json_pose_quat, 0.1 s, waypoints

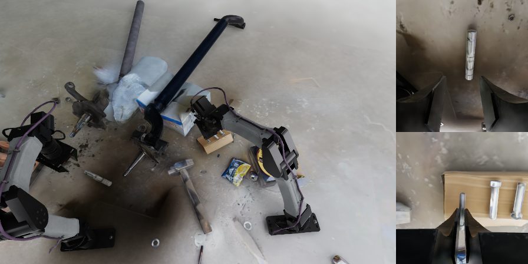R 389 -90 84, 37 21 -91, 48 -88 -1, 6. L 259 466 156, 10 23 -97, 89 -46 -1, 46. Camera -125 -30 945, 53 -2 -85, -7 -100 -1
{"right": {"position": [0.389, -0.090, 0.084], "rotation": [0.060, -0.946, -0.240, -0.209], "gripper": 0.006}, "left": {"position": [0.259, 0.466, 0.156], "rotation": [0.073, -0.847, -0.516, -0.105], "gripper": 0.046}}

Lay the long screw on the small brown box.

{"right": {"position": [0.392, -0.099, 0.085], "rotation": [0.050, -0.951, -0.232, -0.200], "gripper": 0.000}, "left": {"position": [0.259, 0.466, 0.157], "rotation": [0.076, -0.846, -0.518, -0.102]}}
